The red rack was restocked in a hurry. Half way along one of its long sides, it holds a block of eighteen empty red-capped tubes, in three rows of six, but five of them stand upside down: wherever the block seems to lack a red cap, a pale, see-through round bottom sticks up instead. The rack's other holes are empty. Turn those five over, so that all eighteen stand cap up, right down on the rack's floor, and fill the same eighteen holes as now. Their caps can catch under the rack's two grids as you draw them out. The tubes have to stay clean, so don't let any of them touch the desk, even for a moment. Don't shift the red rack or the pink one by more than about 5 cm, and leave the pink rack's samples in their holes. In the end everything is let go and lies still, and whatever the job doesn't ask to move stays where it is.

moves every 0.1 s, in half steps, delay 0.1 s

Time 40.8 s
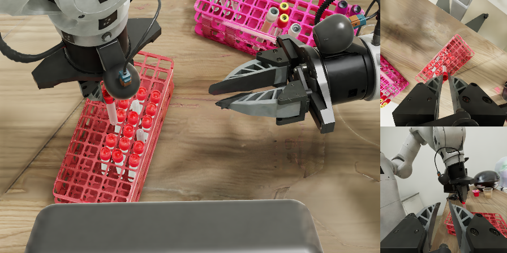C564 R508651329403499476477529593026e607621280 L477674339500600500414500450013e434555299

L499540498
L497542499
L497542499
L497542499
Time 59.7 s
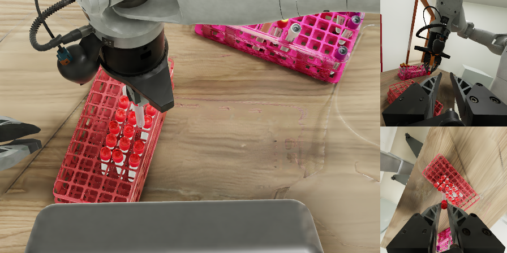C564 R486670337500600500449500586013e559584315 L462651317597500524523471407025e378601244

hold
hold
hold
hold
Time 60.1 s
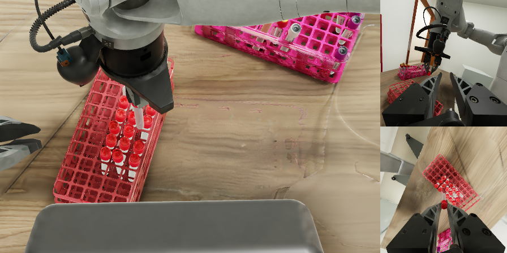C564 R486670337500600499449501586013e559584315 L462651317597500524523471407025e378601244

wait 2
R500502500
R498504501
R497510499
R497518499
R499528498
R500534500e495508503
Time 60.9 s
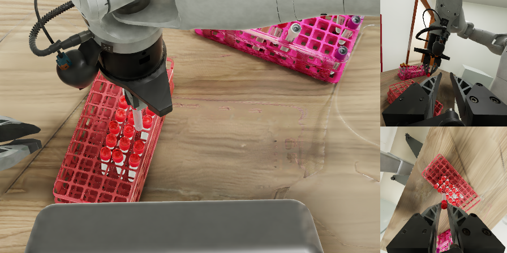C564 R485673337500600500449500586013e559585315 L462651317597500524523471407025e378601244

R502538499e495510503
R504540500
R503542501
R503544501
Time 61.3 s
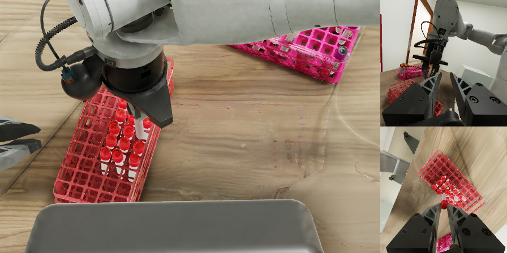C564 R485680337500600500449500586013e558588316 L462651317597500524523471407025e378601244

R503544501
R502542499
R502540499
R502536499
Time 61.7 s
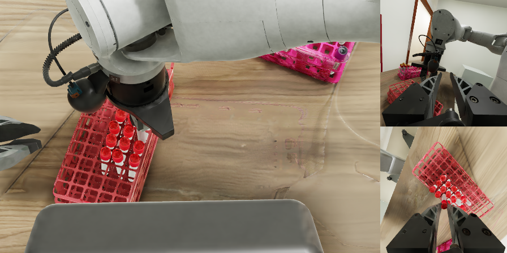C564 R486688337500600500449500586013e557593316 L462651317597500524523471407025e378601244

R502530499
R500524500
R500516500
R500510500
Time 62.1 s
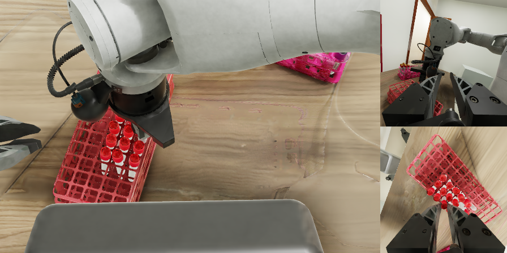C564 R486692337500600500449500586013e556596317 L462650317597500524523471407025e378601244

R500504500
hold
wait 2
R500502500500500500514
R500502500500500500507
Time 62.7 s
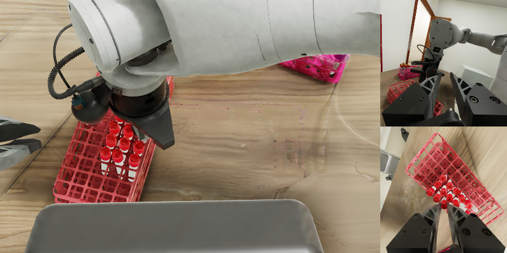C564 R486693337500600500449500586014e556596317 L462650317597500524523471407025e378601244

R500500500500500500505
hold
hold
hold
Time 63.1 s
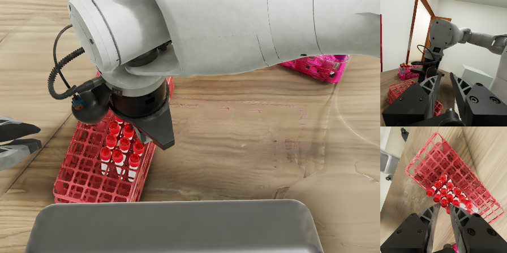C564 R486693336500600499449501586021e556596317 L462650317597500524523471407025e378601244

hold
R500494500
R500490500
R499476503
R499464503
R496468509
R497478515
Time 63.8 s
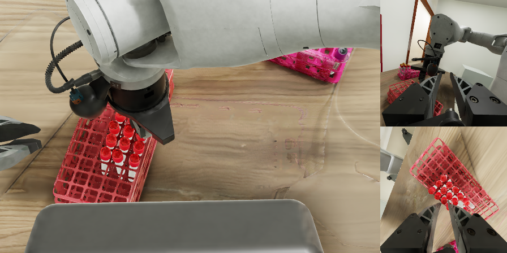C564 R486689337500600499449501586021e556594317 L462650317597500524523471407025e378601244

R494490526
R492494534
R492496539
R494498540
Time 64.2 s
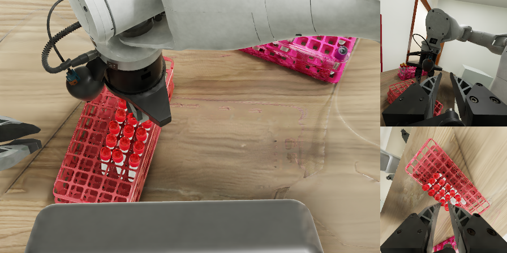C564 R484687343500600499449500586021e554593317 L462650317597500524523471407025e378601244

R496500530
R498502522
R499502510
R500502504
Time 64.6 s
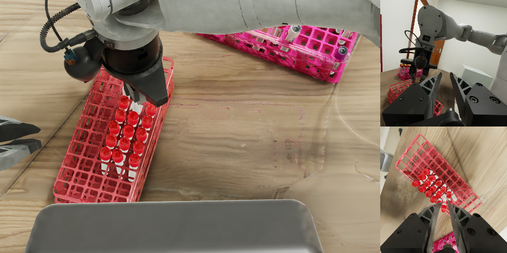C564 R484686348500600500449500586021e551593317 L462650317597500524523471407025e378601244

hold
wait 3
R501502497
R500504500
R500510500
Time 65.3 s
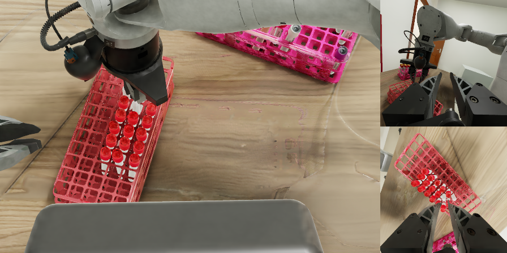C564 R484687348500600500449500586021e551593317 L462650317597500524523471407025e378601244

R500514500
R500518500
R500522500
R500520500
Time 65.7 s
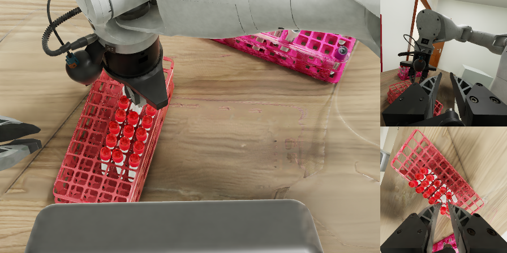C564 R484690348500600500449500586021e551595317 L462650317597500524523471407025e378601244

R497518499
R497512499
R497506499
hold
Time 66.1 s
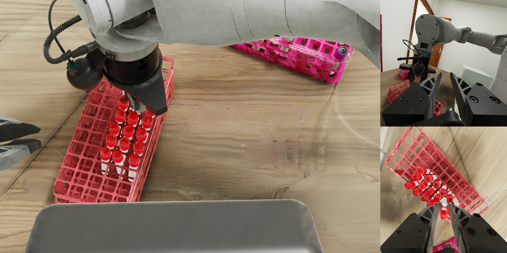C564 R483693348500600499449501586021e550597317 L462650317597500524523471407025e378601244

hold
R500500500501500502480
R500500500501500502480
R502500499500500500491
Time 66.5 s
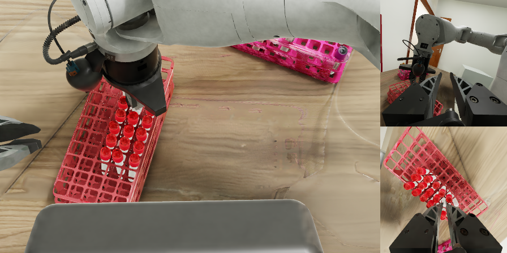C564 R483693348500600500449500586010e550597317 L462650317597500524523471407025e378601244

R500500500500500500491
R500500500500502500491
hold
hold
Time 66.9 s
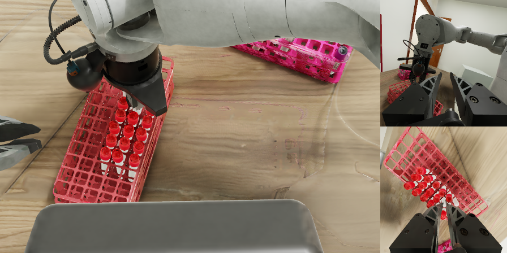C564 R483693348500600500449500586010e550597317 L462650317597500524523471407025e378601244

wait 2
R498496501
R498490501
R498486501
R497482504
R499488503
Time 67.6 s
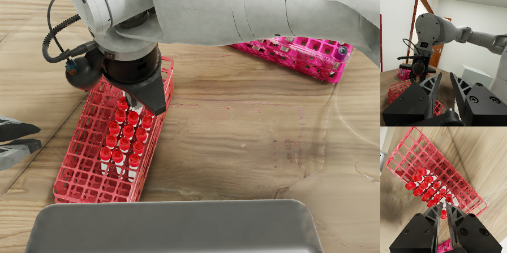C564 R483692347500600500450500586010e550597317 L462650317597500524523471407025e378601244

R499492503
R501496502
R501496502
R501496502
R499496503
R499496503
hold
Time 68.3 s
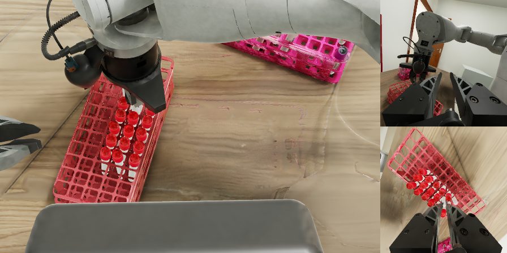C564 R483691348500600500450500586010e550596317 L462650317597500524523471407025e378601244

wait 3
R500498500
R500492500
R500488500
R500484500
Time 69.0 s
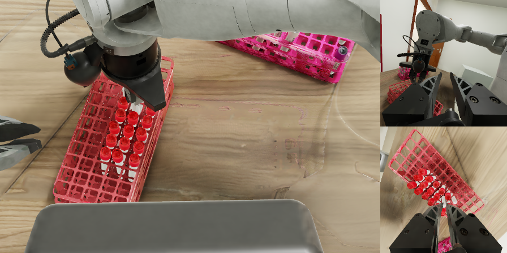C564 R483690348500600500450500586010e550595317 L462650317597500524523471407025e378601244

R502482499
R502480499
R502478499
R502478499
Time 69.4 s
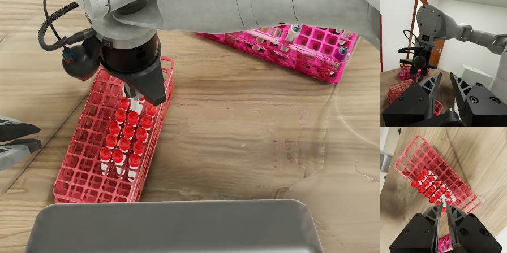C564 R483685348500600500450500586010e551593317 L462650317597500524523471407025e378601244

R502476499
R502478499
R500480500
R502484499
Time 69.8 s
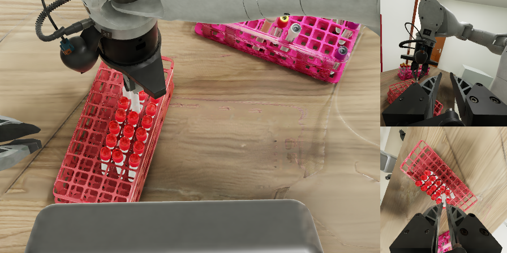C564 R483681348500600500450500586010e552590317 L462650317597500524523471407025e378601244

R502486499
R502492499
hold
hold
